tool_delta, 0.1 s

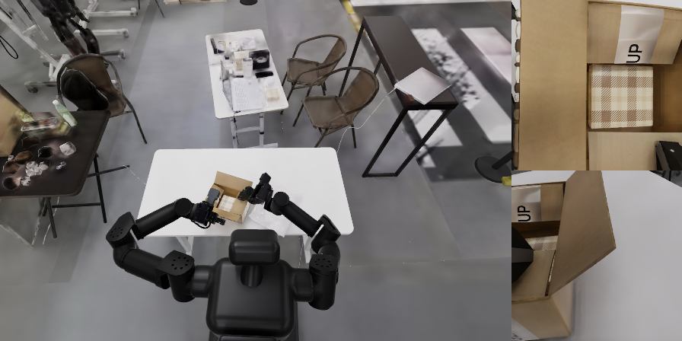R -91 1251 683, -59 75 30, 67 66 -33, 0. L -225 1249 551, 8 96 26, 94 1 -33, 107. Camera 1359, 0 83 57, 100 1 0

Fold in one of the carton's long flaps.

R499507503498500501500 L523502499499499500500
